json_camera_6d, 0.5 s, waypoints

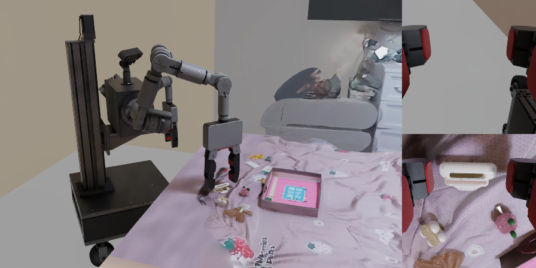R 95 215 1783, 0 94 34, 87 -17 45, 106. L -211 60 2805, 2 94 34, 38 30 -87, 106. Base. Head -52 38. Camera 859, 0 -94 -34
{"right": {"position": [0.095, 0.215, 1.783], "rotation": [-0.486, -0.300, 0.821, 0.874, -0.171, 0.455], "gripper": 0.106}, "left": {"position": [-0.211, 0.060, 2.805], "rotation": [0.924, -0.149, 0.351, 0.381, 0.305, -0.873], "gripper": 0.106}, "base": [0.000, 0.000, 0.000], "head": [-0.908, 0.662]}

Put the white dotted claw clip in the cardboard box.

{"right": {"position": [0.095, 0.234, 1.788], "rotation": [-0.486, -0.300, 0.821, 0.874, -0.170, 0.455], "gripper": 0.085}, "left": {"position": [-0.212, 0.060, 2.805], "rotation": [0.924, -0.149, 0.352, 0.381, 0.305, -0.873], "gripper": 0.106}, "base": [0.000, 0.000, 0.000], "head": [-0.907, 0.662]}
